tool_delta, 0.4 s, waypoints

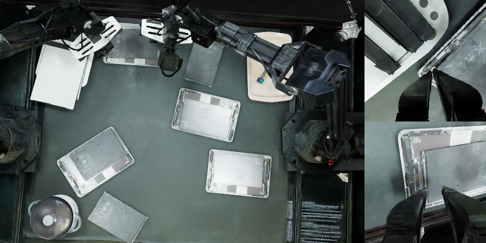R -35 797 308, -33 94 4, -94 -33 2, 19. L -194 813 269, 0 100 0, 78 0 63, 0. Camera 840, 6 100 7, 100 -6 0

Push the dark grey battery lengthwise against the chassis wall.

R500500500500500500499 L489494498499500482500
